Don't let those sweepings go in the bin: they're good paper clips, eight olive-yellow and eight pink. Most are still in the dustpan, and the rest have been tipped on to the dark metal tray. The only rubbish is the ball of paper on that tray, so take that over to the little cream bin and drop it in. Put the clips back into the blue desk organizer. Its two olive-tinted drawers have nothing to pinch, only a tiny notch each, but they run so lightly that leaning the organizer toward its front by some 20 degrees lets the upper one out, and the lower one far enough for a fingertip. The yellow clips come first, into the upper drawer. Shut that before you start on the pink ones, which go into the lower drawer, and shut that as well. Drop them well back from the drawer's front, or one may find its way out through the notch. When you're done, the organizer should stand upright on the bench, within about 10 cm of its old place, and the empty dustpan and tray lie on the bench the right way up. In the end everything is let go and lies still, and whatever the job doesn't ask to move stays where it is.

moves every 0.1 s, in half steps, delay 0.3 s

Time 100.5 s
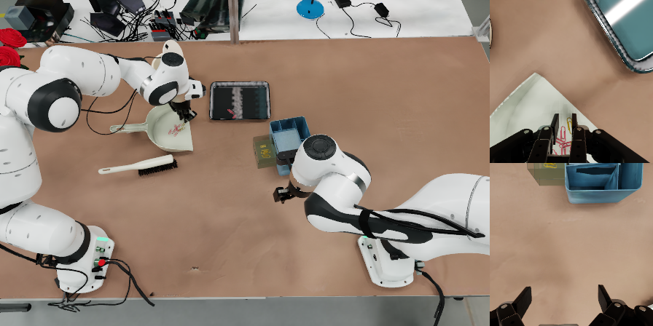C565 R541745325500600500598500520088e632624270 L435785426492600498582506442021e382645351

L506498495
L503498495
hold
hold
hold
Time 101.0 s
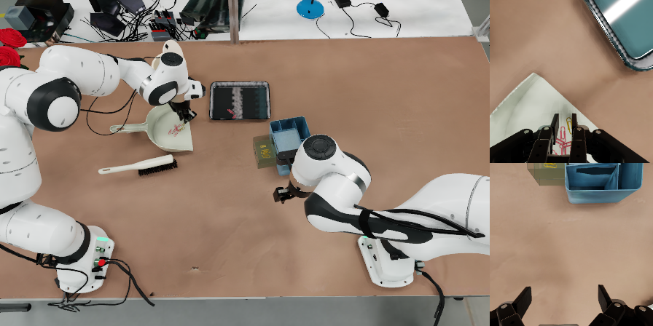C565 R541745325500600500598500520088e632624270 L435785425493600498581505441021e382645352

hold
L499502498
L500506497
L500510497
L500512497
L500512500
L501510502
L503510503
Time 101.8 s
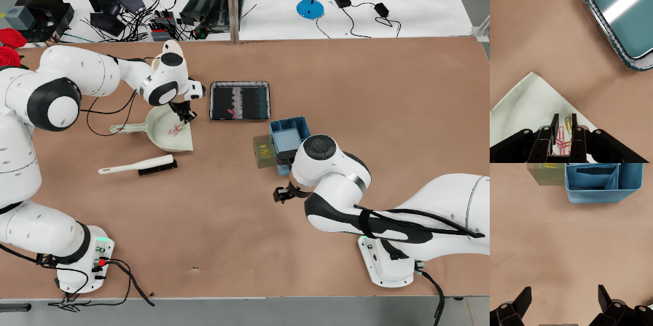C565 R541745325500600500598500520088e632624270 L435785425493600497581504442021e382645352

L501510504
L502512506
L502512506
L502510506
L501510504
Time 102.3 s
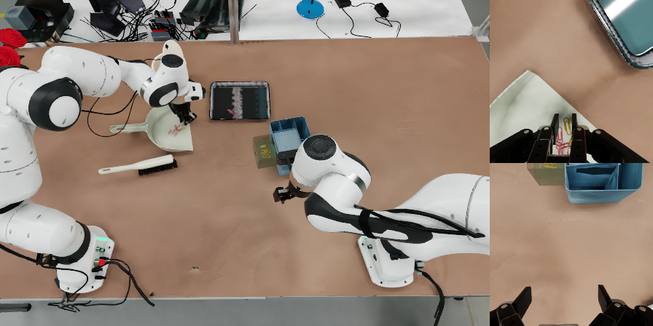C565 R541745325500600500598500520088e632624270 L435787424493600496581504442021e382646352

L501510504
L501510504
L501510504503498500478
L501510504503498500478
L501510504503498500482
L501510504503498500493
L501492504503498500494
L501474504503498500494
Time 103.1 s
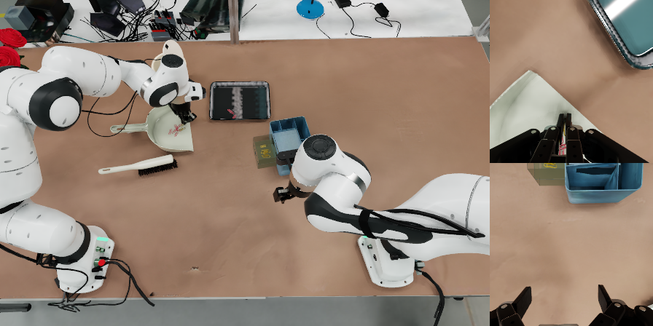C565 R541745325500600500598500520088e632624270 L435787424493600496581504442007e382646352

L511456501504500499494
L522438495
L538422484503504497494
L548412473503506497494
L552408462502508499494
L550408456500510500494
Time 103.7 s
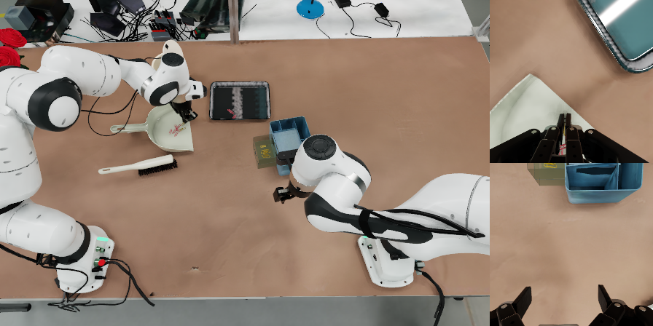C565 R541745325500600500598500520088e632624270 L438784425494600498581503441006e382645351

L548408455500510500494
L545410455500510500494
L547414453500510500494
L549418452501510502494
L556430451502516499494
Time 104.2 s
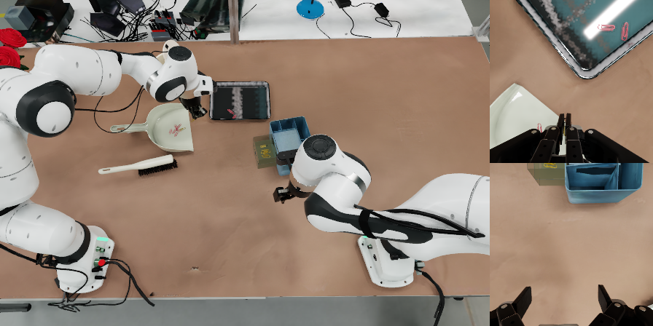C565 R541745325500600500598500520088e632624270 L450772421498600500578502437006e383640346

L560440450503520497494
L566456451502522496494
L569468451503524495494
L573478453504526492494
L578482456505526491494
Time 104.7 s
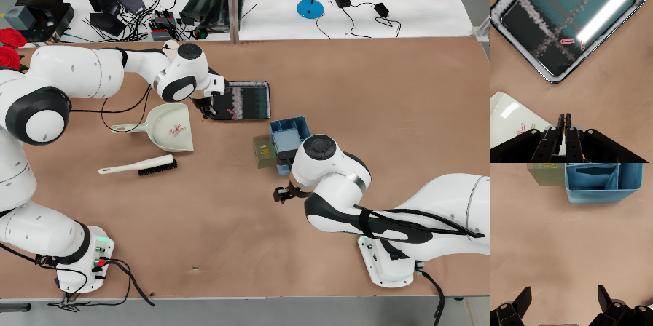C565 R541745325500600500598500520088e632624270 L463761414501600502572500431006e385637341

L581486459507526489494
L583492460507526489494
L585496461508526488494
L586496463508526488494
L586496465508528488494
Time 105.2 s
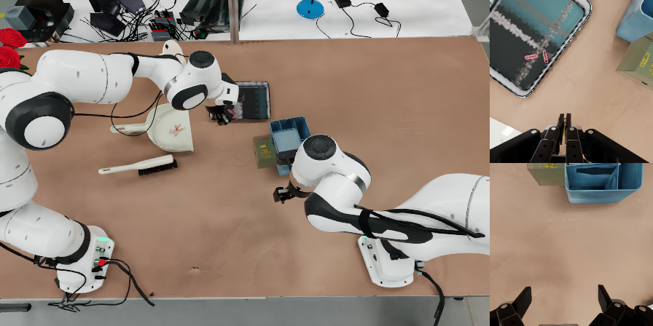C565 R541745325500600500598500520088e632624270 L478759405507600503560498420006e388637339

L587496467510528490494
L588496469510528490494
L591496469510528490494
L591494469508528488494
L589494470508526488494
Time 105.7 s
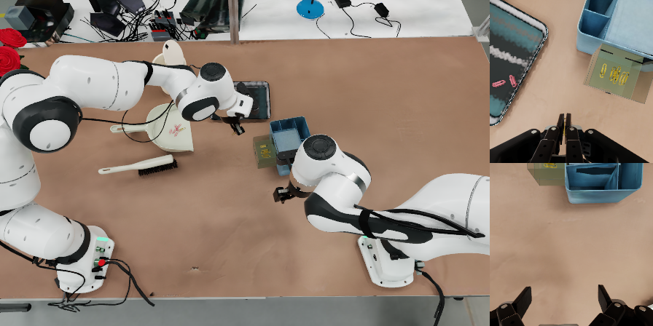C565 R541745325500600500598500520088e632624270 L494759396516599505547497412006e392639339

L566494482506520492494
L558496486508518494494
L554494489508516494494
L552494488508516494494
L548492489506514495494
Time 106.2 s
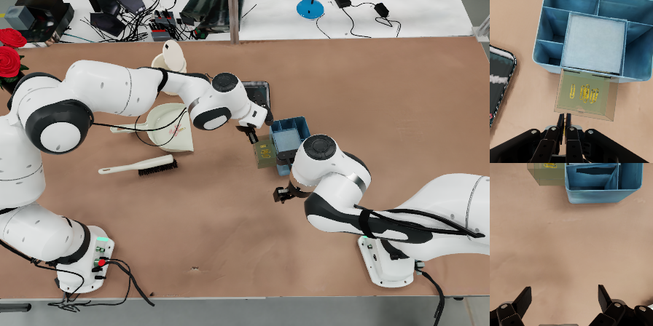C565 R541745325500600500598500520088e632624270 L509759389523597505533497406006e396642341

L542492491506512495494
L536492493505510496494
L530492496505510496494
L527492495505508496494
L526492497505508496494
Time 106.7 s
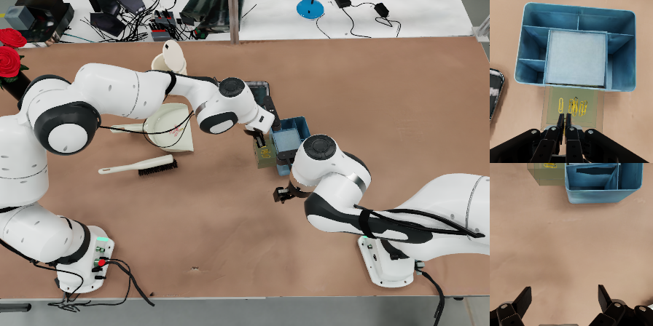C565 R541745325500600500598500520088e632624270 L516760386527596505526498403006e399645341

L526492497505508496494
L526492497506508498494
L520492499506506498494
L516492500504504499494
L510492502
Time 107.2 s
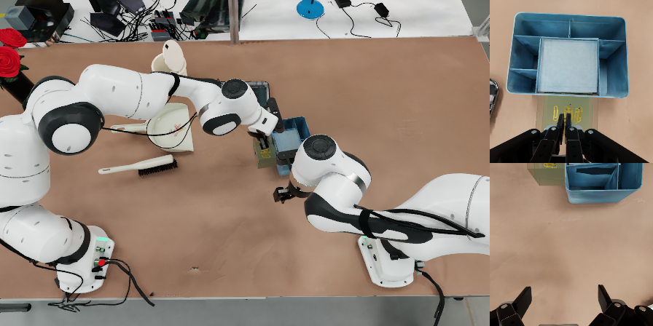C565 R541745325500600500598500520088e632624270 L520760385529596504522498403006e400646342

L508492504
L507492505
L507492505
L505492503
L503494500
L502498499
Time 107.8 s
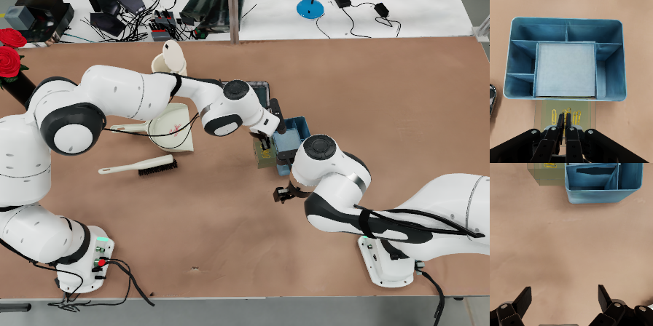C565 R541745325500600500598500520088e632624270 L521760385530595505521498402006e401647342

hold
hold
hold
hold
hold
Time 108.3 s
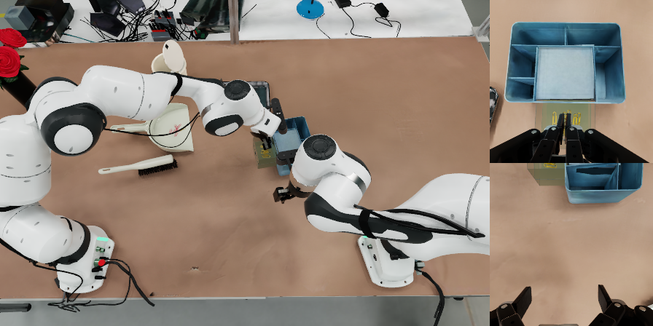C565 R541745325500600500598500520088e632624270 L522759385530595506520500402006e401647342

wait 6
L497514503
L498530501
L498544501
L502554499
L507556499
L508554501
L510536500
L511518501
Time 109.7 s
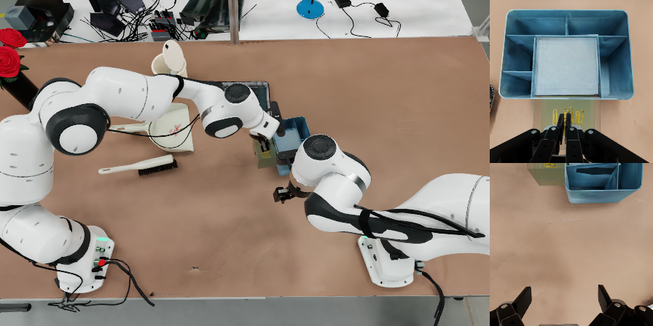C565 R541745325500600500598500520088e632624270 L521765385528596505519500402006e402649343

L513504503502498496514
L513496503502498496513
L513496503502498496512
L508498501
L504476502
